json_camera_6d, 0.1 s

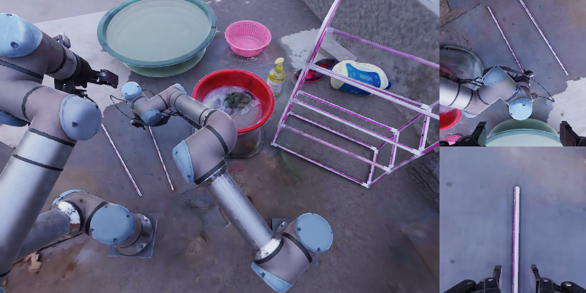R -385 -111 1252, -6 41 91, 91 -36 22, 38. L -366 -191 720, 2 1 100, -100 -4 2, 87. Camera 1128, 2 -48 -88
{"right": {"position": [-0.385, -0.111, 1.252], "rotation": [-0.418, -0.838, 0.350, 0.907, -0.362, 0.218], "gripper": 0.038}, "left": {"position": [-0.366, -0.191, 0.720], "rotation": [-0.038, 0.999, -0.013, -0.999, -0.038, 0.022], "gripper": 0.087}}

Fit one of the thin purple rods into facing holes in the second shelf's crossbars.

{"right": {"position": [-0.386, -0.092, 1.294], "rotation": [-0.417, -0.839, 0.350, 0.907, -0.360, 0.217], "gripper": 0.038}, "left": {"position": [-0.366, -0.191, 0.720], "rotation": [-0.038, 0.999, -0.013, -0.999, -0.038, 0.022], "gripper": 0.088}}
